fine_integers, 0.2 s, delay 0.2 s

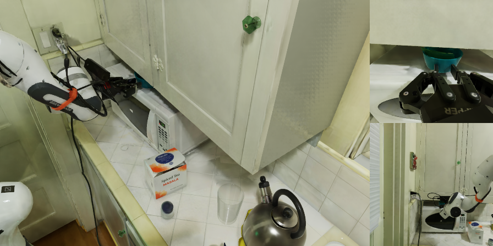R 672 8 291, 92 -35 -18, -36 -93 2, 33. Camera -120 -636 944, 67 36 -65, 47 -88 0
67158,786,29133,22090,-3884,18322,3311

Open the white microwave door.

63898,2051,28090,22339,-4094,18198,3350
